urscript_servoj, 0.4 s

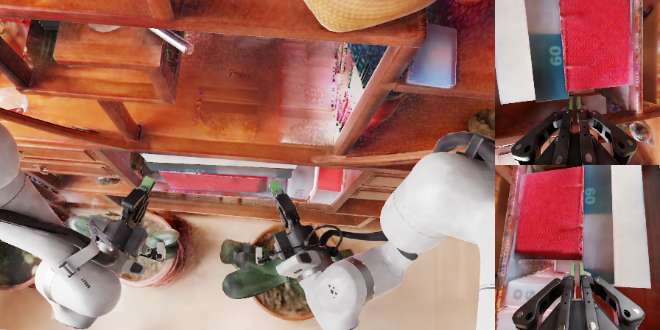R joints -7 93 14 -116 146 80 64, 419 -59 183, 87 48 -11, 9 6 99, 12. L joints 22 90 -3 -122 -138 74 -65, 404 240 177, 94 -31 -13, -12 4 -99, 11. Camera 164 -16 1291, 27 2 -96, 9 -100 0
servoj([-0.1295, 1.6201, 0.2478, -2.0292, 2.5483, 1.4036, 1.1113]) # right
rq_move(221) # right
servoj([0.3850, 1.5793, -0.0454, -2.1262, -2.4127, 1.2980, -1.1271]) # left
rq_move(225) # left

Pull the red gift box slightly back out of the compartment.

servoj([-0.1079, 1.4553, 0.1298, -2.2456, 2.4027, 1.4517, 1.1142]) # right
rq_move(114) # right
servoj([0.2558, 1.3942, 0.1439, -2.2300, -2.1905, 1.4069, -1.2199]) # left
rq_move(115) # left
